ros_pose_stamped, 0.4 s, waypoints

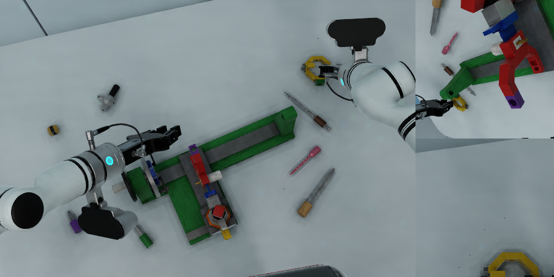R 473 -329 33, 47 -10 -88, -23 -97 -1, 21. L 387 49 167, 35 -68 -64, 37 73 -57, 25. Camera 112 49 1063, 26 -7 -96, -26 -97 0
right_pose: {position: {x: 0.4733, y: -0.3294, z: 0.0326}, orientation: {x: 0.963, y: -0.112, z: 0.244, w: 0.021}}
right_gripper: {position: 0.0209}
left_pose: {position: {x: 0.3865, y: 0.0487, z: 0.1670}, orientation: {x: 0.112, y: 0.899, z: -0.349, w: 0.239}}
left_gripper: {position: 0.0247}

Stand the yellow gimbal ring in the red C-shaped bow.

right_pose: {position: {x: 0.4850, y: -0.3296, z: 0.0151}, orientation: {x: 0.963, y: -0.111, z: 0.245, w: 0.020}}
right_gripper: {position: 0.0198}
left_pose: {position: {x: 0.3864, y: 0.0486, z: 0.1669}, orientation: {x: 0.113, y: 0.899, z: -0.349, w: 0.239}}
left_gripper: {position: 0.0253}
